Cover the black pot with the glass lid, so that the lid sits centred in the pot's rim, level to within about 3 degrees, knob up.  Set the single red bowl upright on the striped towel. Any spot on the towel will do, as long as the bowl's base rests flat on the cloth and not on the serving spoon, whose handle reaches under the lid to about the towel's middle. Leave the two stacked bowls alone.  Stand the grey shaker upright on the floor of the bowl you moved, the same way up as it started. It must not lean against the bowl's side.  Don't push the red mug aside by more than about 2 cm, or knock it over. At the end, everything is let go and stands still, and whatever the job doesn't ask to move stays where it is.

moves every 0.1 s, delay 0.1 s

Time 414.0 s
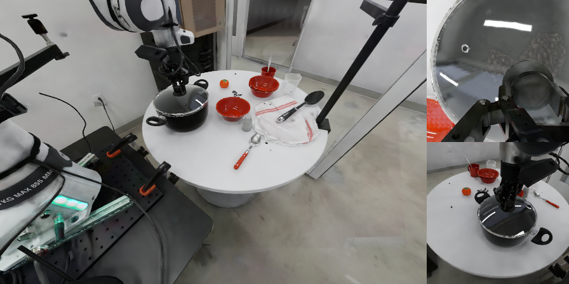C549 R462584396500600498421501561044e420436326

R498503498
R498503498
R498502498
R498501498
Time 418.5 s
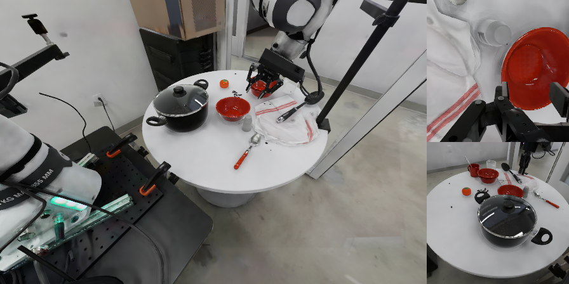C549 R541588385464592512413462531051e467472330

R510521515
R506509513
R505502509
R504500507
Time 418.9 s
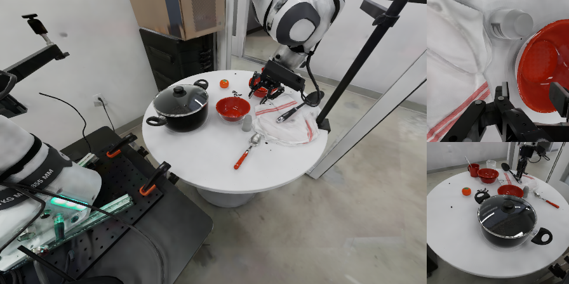C549 R543593387463592512413461530051e470480331

R502502505
R501504504
R500504502
R500503502
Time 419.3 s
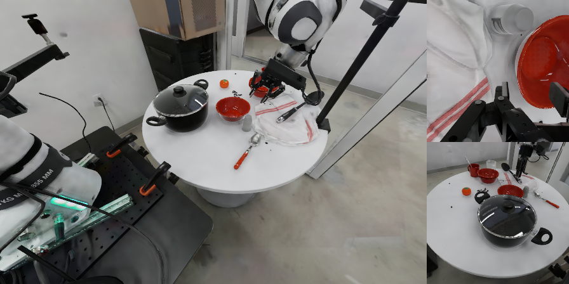C549 R543593388463592512413461529051e471481331

hold
hold
hold
hold
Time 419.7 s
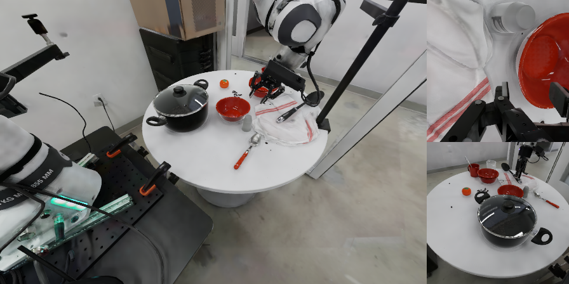C549 R543593389463592513413461530051e471482331

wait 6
R493512500
R487525501
R483536502500500500493
R483544504500500498493
